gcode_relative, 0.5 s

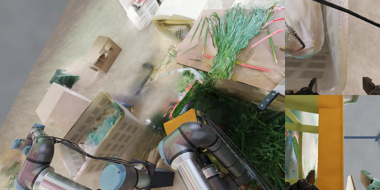R 268 108 220, 79 61 0, 0 0 100, 87. L -21 1204 413, 7 12 -99, -87 49 0, 87. Camera 158 -208 1134, 31 61 -73, 24 -79 -56

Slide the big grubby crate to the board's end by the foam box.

T1 G91 G1 X-38.5 Y-30.1 Z9.0 A-0.6 B0.7 C-0.1 S87.3
T2 G91 G1 X0.3 Y0.3 Z0.4
